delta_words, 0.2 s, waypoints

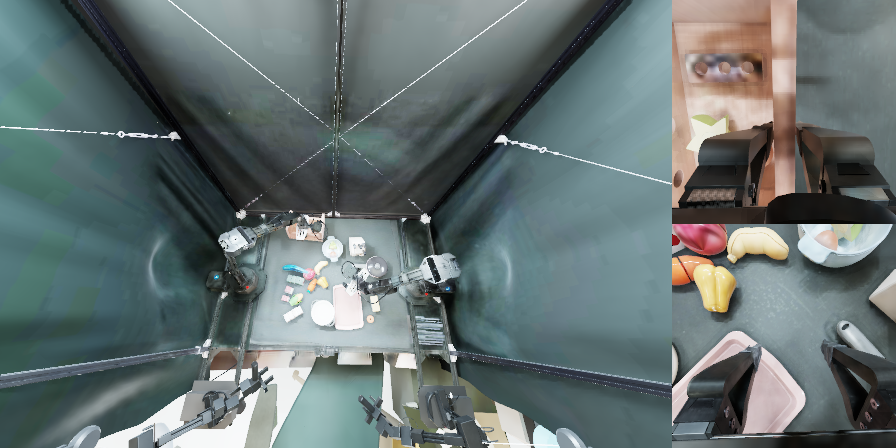R 93 1162 250, -46 78 41, 66 -1 76, 63. L -151 1170 499, 13 99 -4, -11 -2 -99, 16. Camera 1228, 2 90 44, 100 -3 0

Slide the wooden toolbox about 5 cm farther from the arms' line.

R right 0 L up 6 away 5 tipaway 1 tipright 1 close 16
